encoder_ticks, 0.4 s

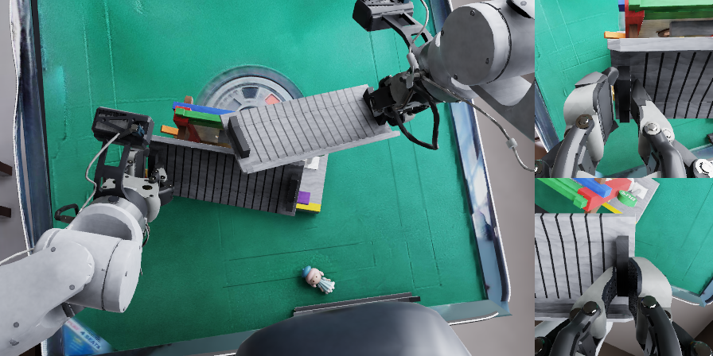R joints 68 -65 -63 -95 75 11 58, 427 -149 378, 5 32 -95, 18 -93 -30, 10. L joints -20 -21 9 -137 -7 49 -47, 397 176 325, 59 -18 -79, -30 -95 -1, 10. Camera 216 33 1147, 17 -2 -98, -13 -99 0
2827,1311,1330,965,2906,2175,2711,10,1824,1813,2148,487,1966,2606,1517,10

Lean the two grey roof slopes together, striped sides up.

2661,1081,1404,1207,3012,2475,2837,0,1824,1813,2148,487,1966,2606,1517,0
